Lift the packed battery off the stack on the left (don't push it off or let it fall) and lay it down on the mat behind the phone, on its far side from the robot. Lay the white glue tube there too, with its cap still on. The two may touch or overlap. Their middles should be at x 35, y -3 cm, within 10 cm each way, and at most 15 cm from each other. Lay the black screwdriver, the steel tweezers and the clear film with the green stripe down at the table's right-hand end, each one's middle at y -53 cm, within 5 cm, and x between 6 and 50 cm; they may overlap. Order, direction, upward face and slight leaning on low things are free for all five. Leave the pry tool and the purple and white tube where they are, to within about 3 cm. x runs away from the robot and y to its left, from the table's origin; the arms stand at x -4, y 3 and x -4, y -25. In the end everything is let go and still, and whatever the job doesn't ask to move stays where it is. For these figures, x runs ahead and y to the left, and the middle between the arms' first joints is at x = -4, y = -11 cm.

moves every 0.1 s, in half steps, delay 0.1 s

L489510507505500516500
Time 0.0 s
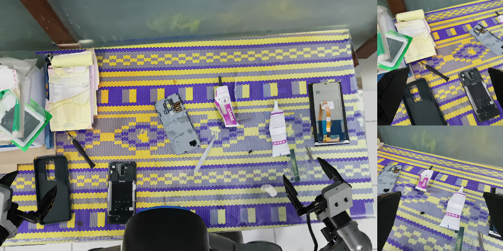C577 R559691274458527586590502543082e549698210 L426674268531556577594494467082e419672204

L479520512509498531500
L472526518512498545500
L470526519512498547500
L470526521512498549500
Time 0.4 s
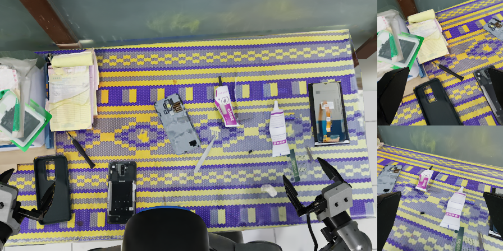C577 R559691274458527586590502543082e549698210 L422677270520556581594511469082e421674201

L470526519512498549500
L472526520512498549500
L472524520512500549500
L474522520512500547500e520506478
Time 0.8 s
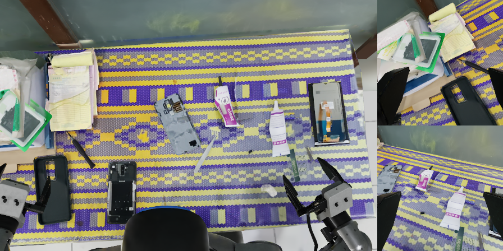C577 R559691274458527586590502543082e549698210 L417682272505553585590535473082e424678198

L478518516510500541500e516500479
L487514515509502533500
L493506509506502521500
L493506507504500518500
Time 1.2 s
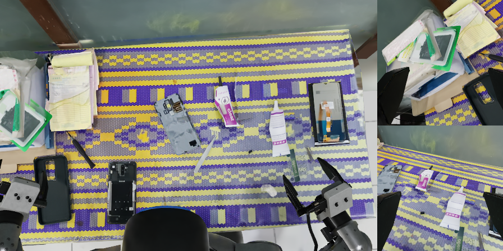C577 R559691274458527586590502543082e549698210 L412686275492548588579556477082e427679195

L492506505504500518500
L492506505504500520500
L491506507504500518500
L491506507504500518500
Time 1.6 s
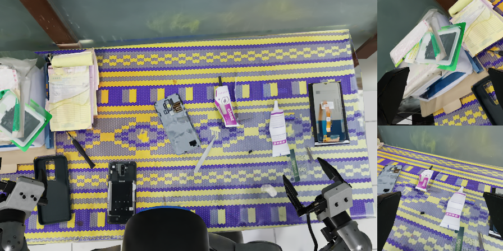C577 R559691274458527586590502543082e549698210 L411688277487544589573565479082e428680194

L492506505503500516500e501490494
L496502502503500512500e501488494
L500498502501500506500
L502494502
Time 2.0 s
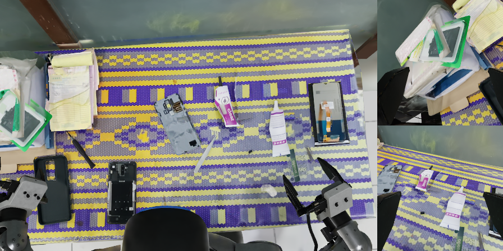C577 R559691274458527586590502543082e549698210 L409689277483542589568570480082e429679194

L502496502
L504496502
L504496500
L504496500
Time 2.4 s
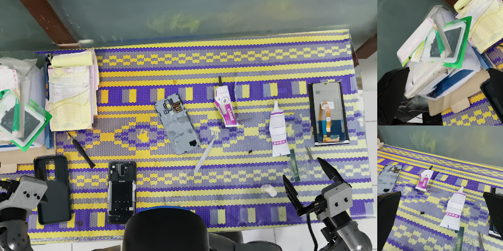C577 R559691274458527586590502543082e549698210 L409689277482541589568571481082e429679194

hold
hold
hold
hold
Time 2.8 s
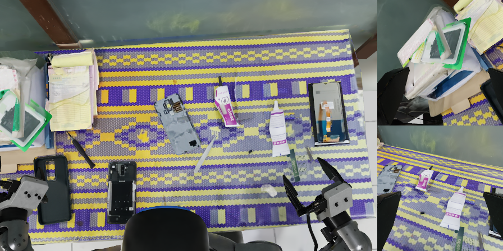C577 R559691274458527586590502543082e549698210 L409689277483541590567571480082e429679194

hold
L498510504505502516491
L495522510509502531491
L497532512512504541486
L499534512514504543490
L501534512514506543486
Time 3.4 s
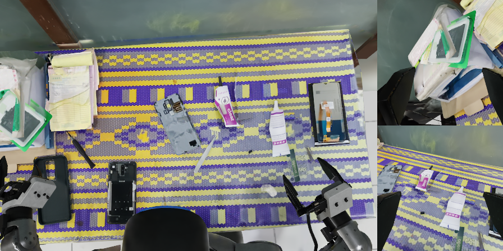C577 R559691274458527586590502543082e549698210 L408692279476532592552584485067e430680193

L501534512514506543490
L503534512512506543486
L503534512512506543490
L503532514512506543486
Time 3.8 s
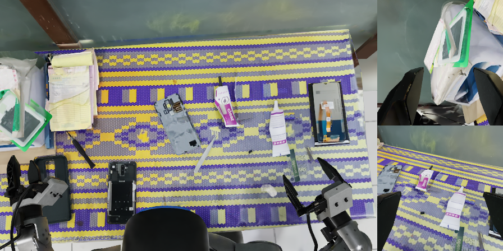C577 R559691274458527586590502543082e549698210 L407696281471516594527596492049e432684194

L503532514514506541490
L500528522509504531492
L497524530506504521500
L494516544501502510500
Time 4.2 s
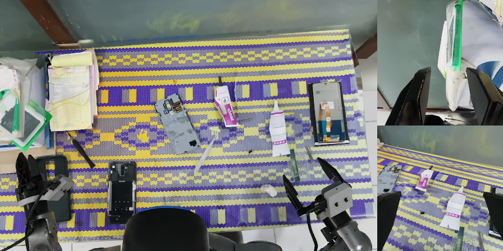C577 R559691274458527586590502543082e549698210 L406701284471502596504600499036e431689198

L489510551
L492508539
L496508522
L501506508498500498465
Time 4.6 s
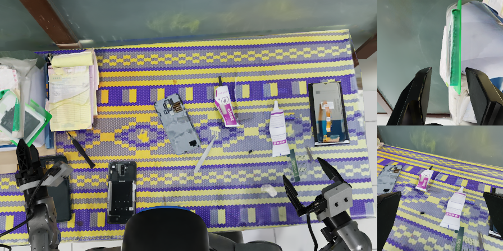C577 R559691274458527586590502543082e549698210 L404702292472500596500600500035e429692204

L503500506500502498465
L504500504502502500480
L504496504502502500491
L504496504502502498491
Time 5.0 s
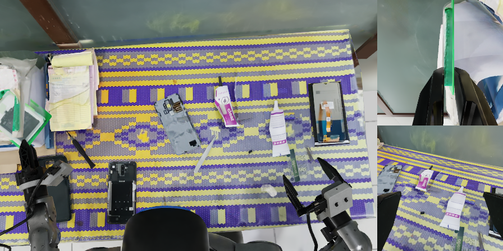C577 R559691274458527586590502543082e549698210 L404703292471502596500600498009e428692205

L506496505502502498491
L506484505
L504472502
L502446502
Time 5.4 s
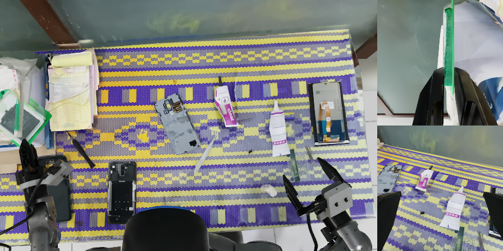C577 R559691274458527586590502543082e549698210 L404702292472502596500600498009e428691205

L498426502
L498442500
L498470500
L498490500
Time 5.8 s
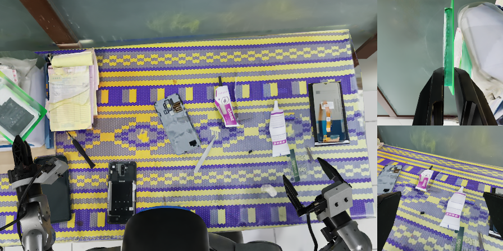C577 R559691274458527586590502543082e549698210 L405693293473502596500600498009e427689204

L498496500
L498496500
L498496500
hold
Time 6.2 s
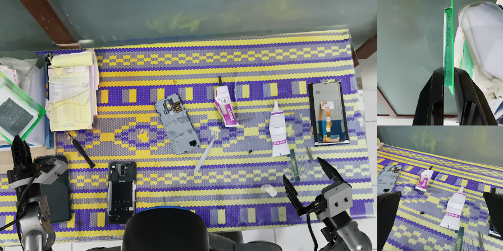C577 R559691274458527586590502543082e549698210 L404693293473502596501600498009e426689204

hold
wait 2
L519500510498516500491
L540500522496532500491
L552502527494542499491
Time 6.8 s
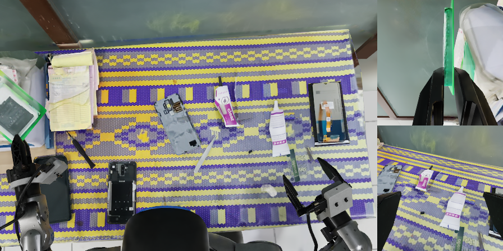C577 R559691274458527586590502543082e549698210 L405692293474502597501600498009e426688204

L552504527494544497491
L554508527494544497491
L558512529494544495491
L562528528488542497491
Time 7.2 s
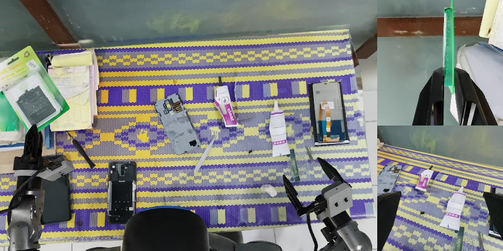C577 R559691274458527586590502543082e549698210 L414692299501505600499600495009e421684208

L562540528486542499491
L562550526484538503491
L562558526482536504491
L547550516484526505491
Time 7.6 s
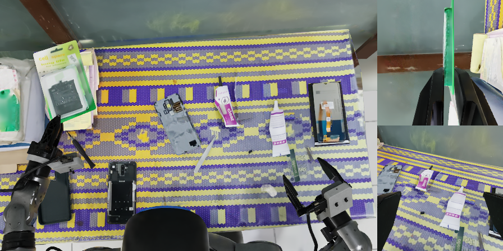C577 R559691274458527586590502543082e549698210 L426696305527510596497599490009e418682217

L545554516484526505491
L549558518483528507491
L547554516485526507491
L545562514481526506491
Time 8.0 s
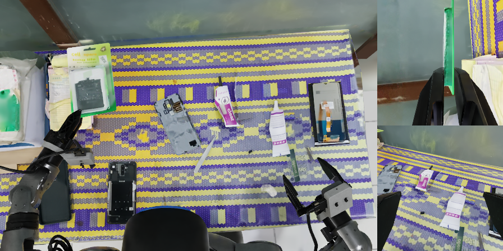C577 R559691274458527586590502543082e549698210 L436703309543517589491599485009e418684226

L549566516481528506491
L541554514486524505491
L526560506488514503491
L516556505494504501491
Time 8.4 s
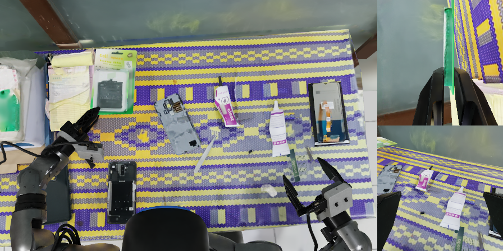C577 R559691274458527586590502543082e549698210 L444712313556525579485597479009e420687235

L511540507
L506520505500500502514
L502504504500500500511
L502498504500500500507
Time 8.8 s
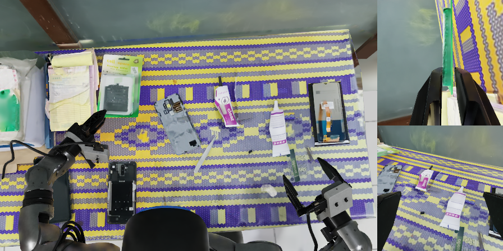C577 R559691274458527586590502543082e549698210 L447719313558528577484596477012e422690238

hold
L502498504
L504498502
L502510502489500507500
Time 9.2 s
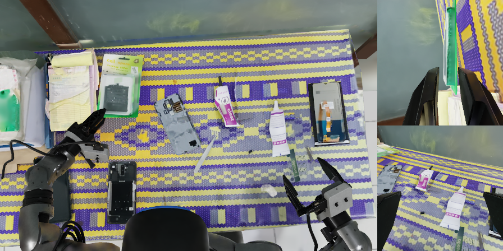C577 R559691274458527586590502543082e549698210 L446719313557528577484596477019e422690238

L502520502478500516500
L500516500483500513500
L500514500483500513508
L498518500481500512508
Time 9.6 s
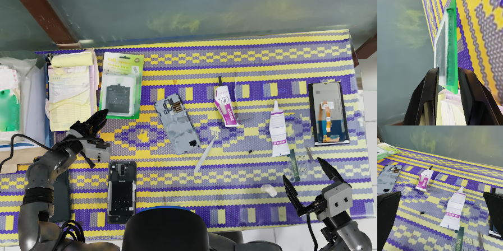C577 R559691274458527586590502543082e549698210 L447722313556538573478592469019e422689238

L498516500481500514500
L498510500489500509500
L498510500489500509505
L498512500487500509500
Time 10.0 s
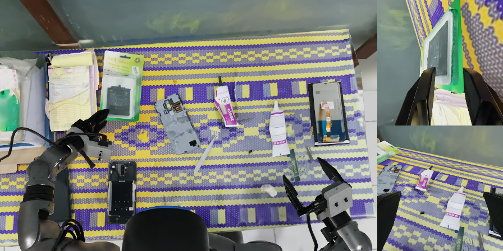C577 R559691274458527586590502543082e549698210 L447725313552550569471587460027e422689240

L500512500485500511500
L498514500485500511500
L498508500491500507500
L498504500496500504500
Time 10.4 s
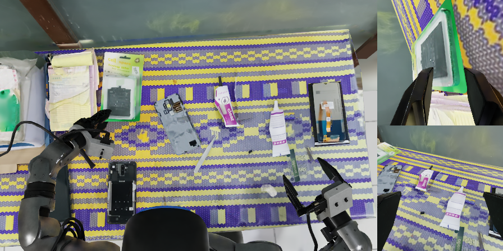C577 R559691274458527586590502543082e549698210 L447727313550559564465581452031e422688241

hold
hold
hold
hold
